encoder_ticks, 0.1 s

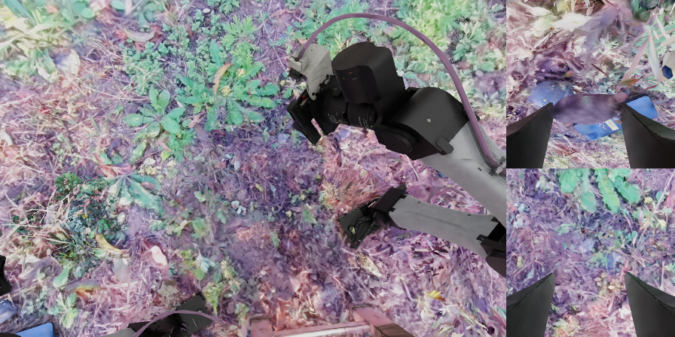R joints 19 68 69 -47 -4 -4, 288 -201 396, 63 30 -72, 42 -91 -1, 69. L joints 40 122 107 -76 3 82, 288 595 281, 2 -4 -100, -66 -75 2, 65. Camera 145 -12 940, 16 -7 -99, -46 -89 -1
2263,2823,2835,1508,1998,2000,69,2509,3438,3265,1186,2076,2982,65

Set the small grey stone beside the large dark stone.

2263,2823,2835,1508,1998,2000,69,2548,3502,3295,1213,2047,3007,24
